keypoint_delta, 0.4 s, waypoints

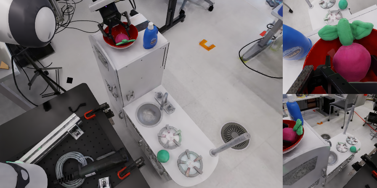R -89 616 623, 40 75 -53, -91 26 -32, 67. Camera 1034, 0 88 48, 100 0 0

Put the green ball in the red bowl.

R492480508503500500494502499
